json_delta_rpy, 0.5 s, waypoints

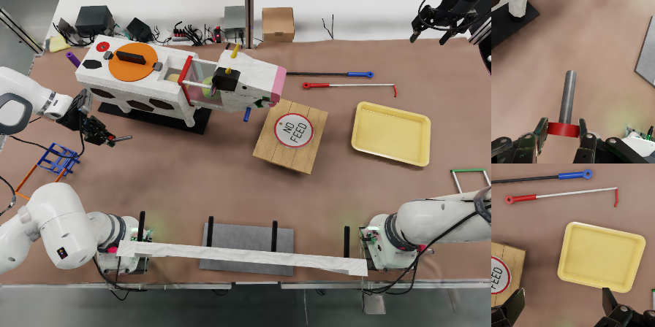R 533 -544 446, -8 5 -100, -7 -100 -4, 84. L 316 525 225, -19 -51 -84, -83 -37 41, 35. Camera -85 10 1040, 35 2 -94, 0 -100 -2

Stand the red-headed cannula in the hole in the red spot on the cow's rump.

{"left": {"position": {"x": 33.0, "y": 12.1, "z": 94.9}, "rotation": {"roll": 10.4, "pitch": 14.0, "yaw": 36.5}, "grip": 0.00}}
